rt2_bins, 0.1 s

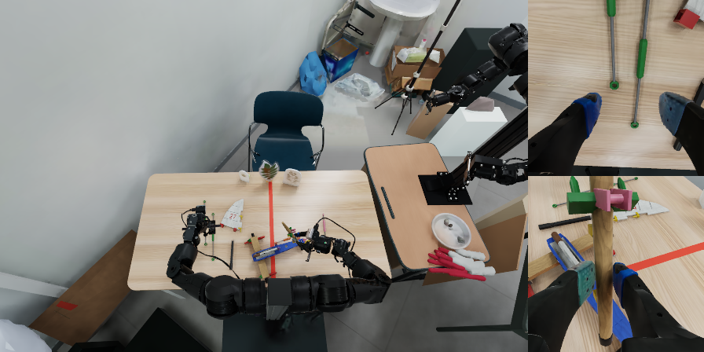R 257 -105 167, 36 88 -32, 93 -38 -1, 13. L 320 292 93, 10 1 -99, 7 -100 0, 49. Camera -97 46 1329, 49 -3 -87, -4 -100 1

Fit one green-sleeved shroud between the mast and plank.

0 127 134 131 135 122 138 255 128 128 128 128 128 128 120
